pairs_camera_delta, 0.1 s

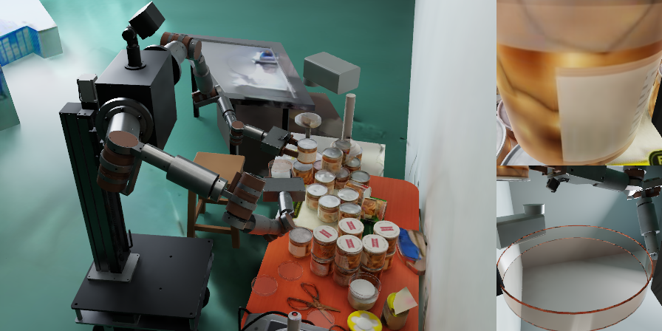R 118 30 1857, -3 -52 85, -100 1 -3, 70. L 210 -66 2159, 91 36 -21, -38 52 -77, 72. Camera 1330, 0 -83 -56

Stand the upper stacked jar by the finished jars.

R: grip=-1 | L: position x=-1 y=+1 z=-2 rotation rx=+0.1 ry=+0.0 rz=-0.3 grip=-13
